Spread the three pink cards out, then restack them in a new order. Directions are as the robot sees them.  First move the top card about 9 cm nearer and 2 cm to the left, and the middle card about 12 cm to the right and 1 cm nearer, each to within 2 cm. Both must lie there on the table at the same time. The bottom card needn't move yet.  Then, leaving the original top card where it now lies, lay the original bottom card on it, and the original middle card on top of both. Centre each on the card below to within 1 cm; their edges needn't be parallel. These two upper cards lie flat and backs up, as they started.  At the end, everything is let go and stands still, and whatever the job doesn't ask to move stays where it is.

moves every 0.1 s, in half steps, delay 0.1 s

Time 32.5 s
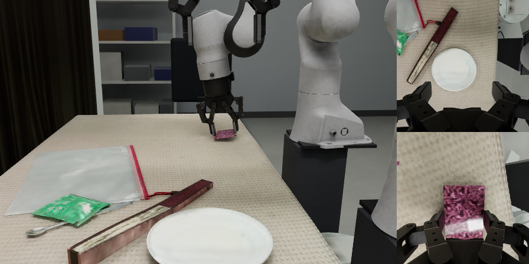C515 R520571511519598499596482481062e568412509 L509504381504600500600496502085e625418384

R502494500500502500514
R502486500500502500506
R502476500
R486468523500500504500
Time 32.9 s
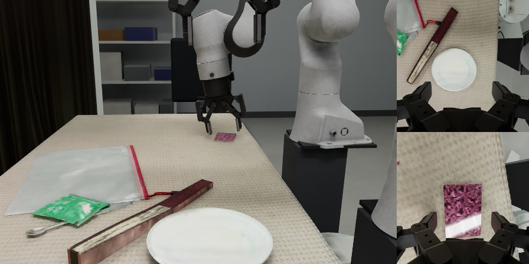C515 R520570511519598499596482481076e569412509 L509504381504600500600496502085e625418384

R469460548499500508500
R464462562499500508500
R458470581499498510500
R458482591501494510500
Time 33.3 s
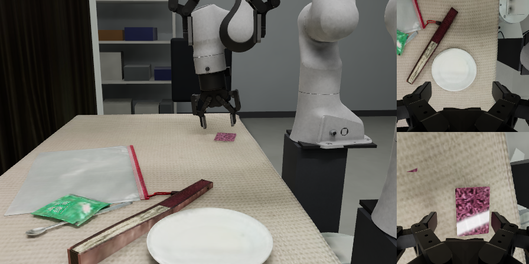C515 R514566516514599499597486478076e572411511 L509504381504600500600496502085e625418384

R460490591501494510500
R456502593501494512500
R452512593501492512500
R452520591503492512500
